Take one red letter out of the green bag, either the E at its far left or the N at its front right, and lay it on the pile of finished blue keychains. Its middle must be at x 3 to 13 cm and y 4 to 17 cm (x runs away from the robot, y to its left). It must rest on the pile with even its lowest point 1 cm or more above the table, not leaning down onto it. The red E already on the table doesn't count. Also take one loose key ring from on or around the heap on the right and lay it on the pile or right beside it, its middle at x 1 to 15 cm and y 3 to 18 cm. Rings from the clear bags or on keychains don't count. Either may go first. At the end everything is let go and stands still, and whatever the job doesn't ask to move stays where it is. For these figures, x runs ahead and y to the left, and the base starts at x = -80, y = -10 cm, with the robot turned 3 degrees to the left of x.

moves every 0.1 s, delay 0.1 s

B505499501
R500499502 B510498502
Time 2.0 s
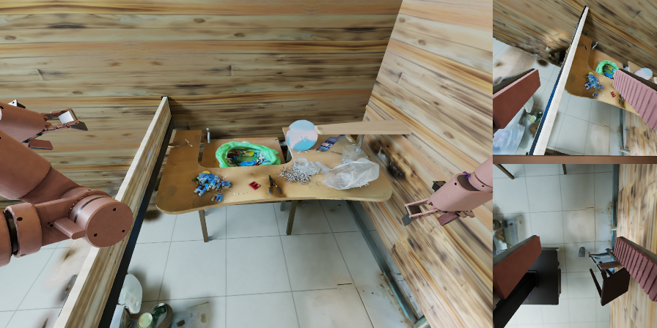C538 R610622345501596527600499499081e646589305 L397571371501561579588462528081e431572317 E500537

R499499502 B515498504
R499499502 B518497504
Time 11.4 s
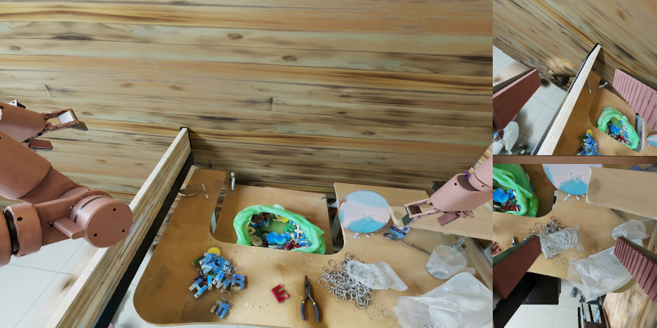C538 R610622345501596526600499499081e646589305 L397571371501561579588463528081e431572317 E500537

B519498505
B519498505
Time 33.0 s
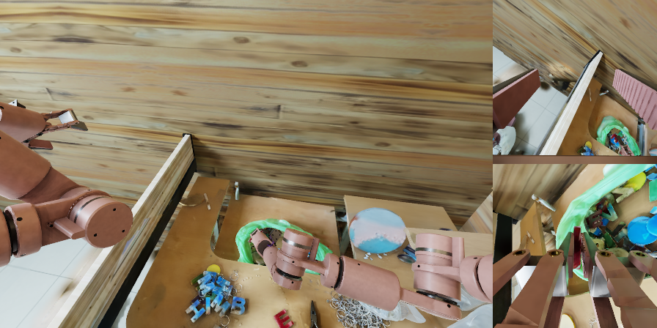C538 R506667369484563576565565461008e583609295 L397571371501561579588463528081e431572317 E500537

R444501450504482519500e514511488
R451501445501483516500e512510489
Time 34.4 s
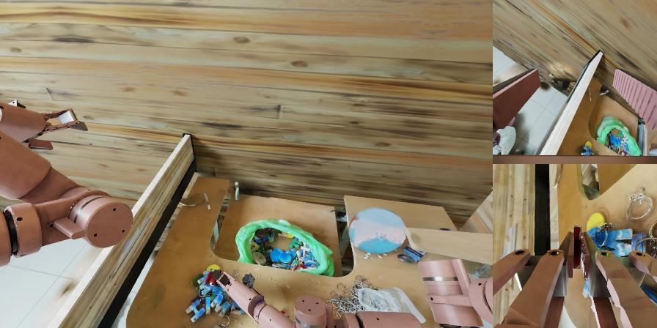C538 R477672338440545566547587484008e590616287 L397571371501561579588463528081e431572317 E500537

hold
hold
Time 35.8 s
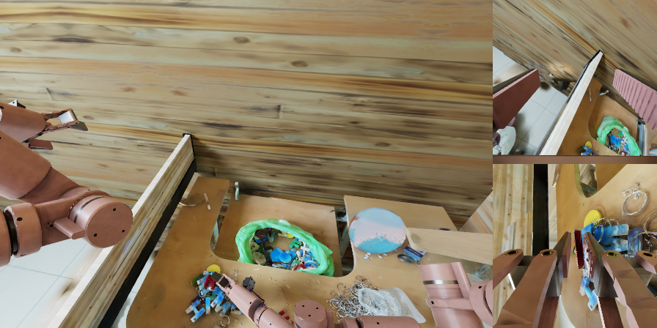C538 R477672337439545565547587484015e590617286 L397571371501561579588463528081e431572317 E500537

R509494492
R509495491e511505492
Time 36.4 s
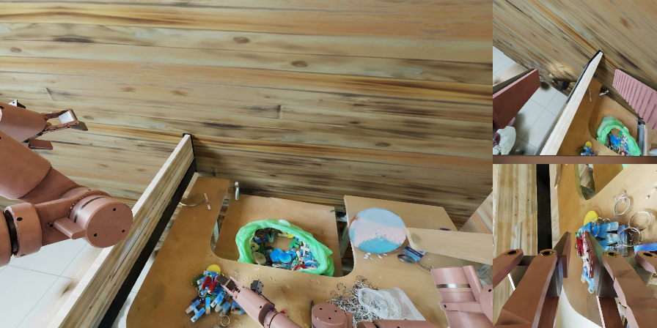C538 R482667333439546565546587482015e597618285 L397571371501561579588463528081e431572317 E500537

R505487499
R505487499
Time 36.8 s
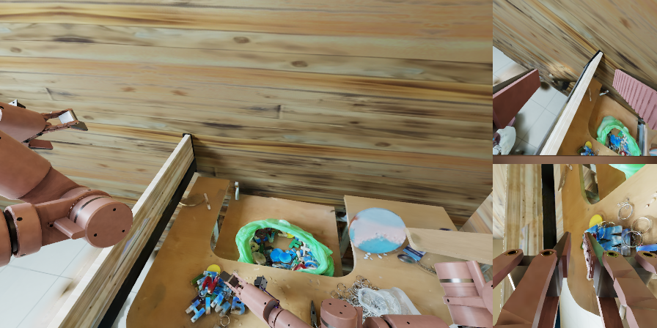C538 R484661332439546565546587482015e599617287 L397571371501561579588463528081e431572317 E500537

R503492499500500500521
R504489499500500500521
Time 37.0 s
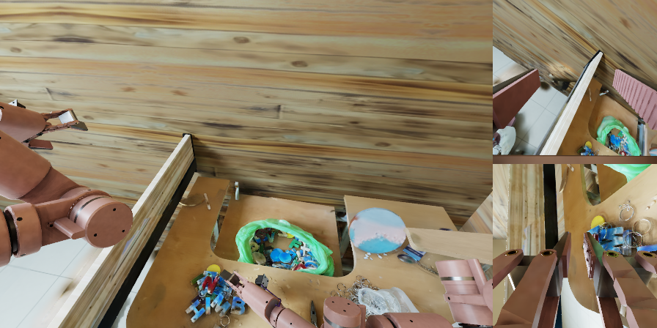C538 R485660332439546565546587482020e600617288 L397571371501561579588463528081e431572317 E500537

R504487499500500500512
R505487499
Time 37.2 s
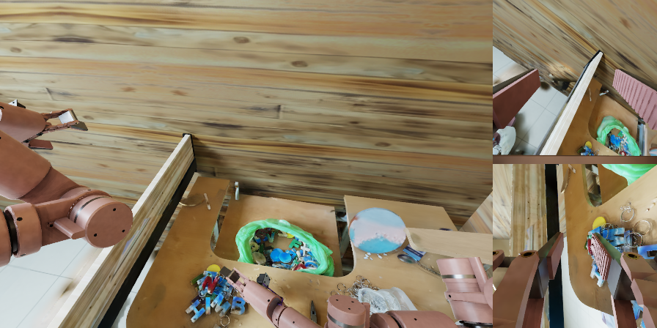C538 R486657332439546565547587482035e601616289 L397571371501561579588463528081e431572317 E500537

R504487499
R504487499
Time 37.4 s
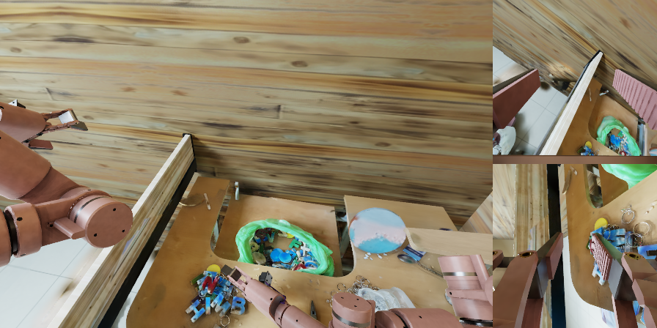C538 R487654331439546565547587482036e602616290 L397571371501561579588463528081e431572317 E500537

R505487499
R503492499
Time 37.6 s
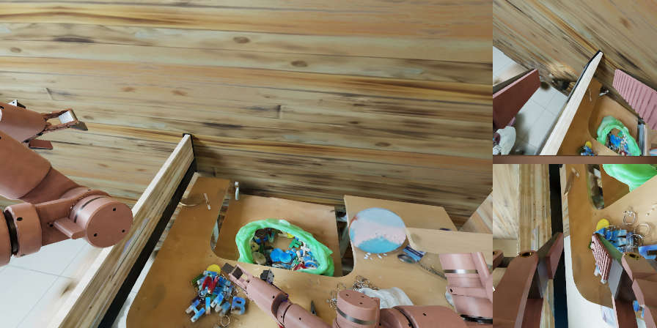C538 R488652331439546565547587482036e602615291 L397571371501561579588463528081e431572317 E500537

R500498500
hold
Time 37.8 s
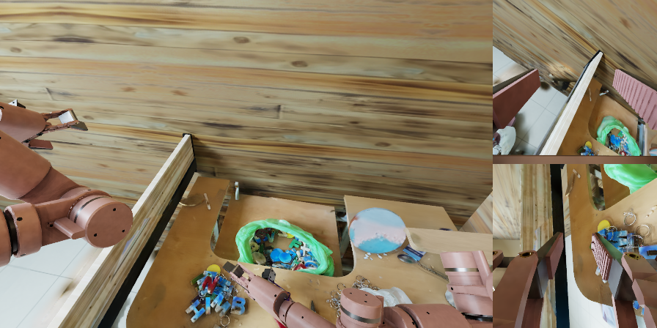C538 R488650331439546565547587482036e603615291 L397571371501561579588463528081e431572317 E500537

hold
hold
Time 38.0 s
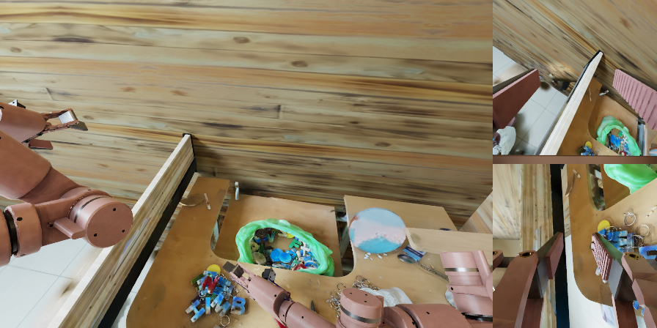C538 R488650331439546565547587482036e603615291 L397571371501561579588463528081e431572317 E500537

hold
hold
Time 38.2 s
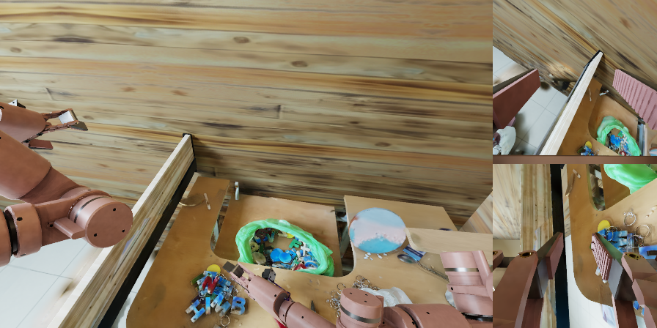C538 R488650331439546565547587482036e603615291 L397571371501561579588463528081e431572317 E500537

hold
hold
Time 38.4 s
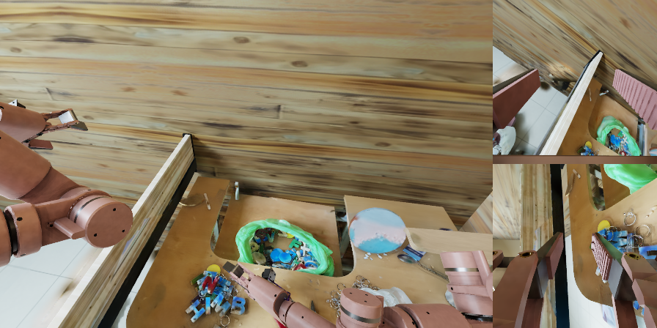C538 R488650331439546565547587482036e603615291 L397571371501561579588463528081e431572317 E500537

hold
hold
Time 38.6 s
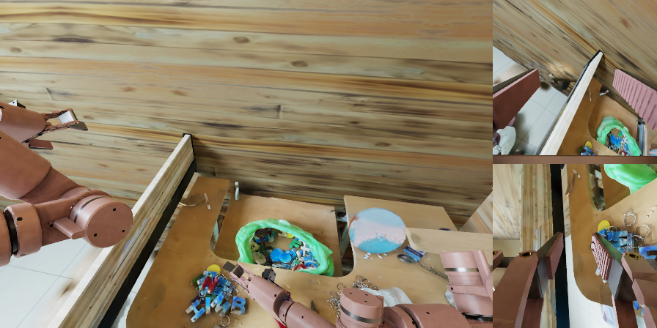C538 R488650331439546565547587482036e603615291 L397571371501561579588463528081e431572317 E500537

hold
hold
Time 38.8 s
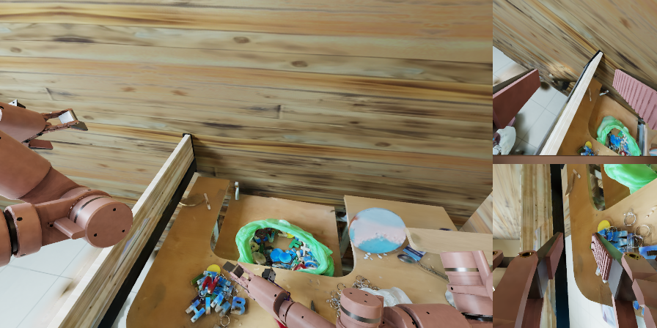C538 R488650331439546565547587482036e603615291 L397571371501561579588463528081e431572317 E500537

hold
hold
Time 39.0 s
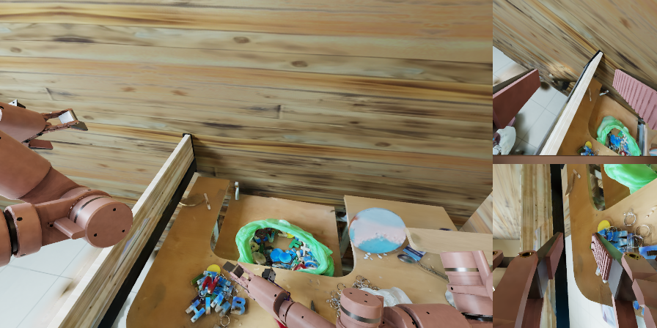C538 R488650331439546565547587482036e603615291 L397571371501561579588463528081e431572317 E500537

done
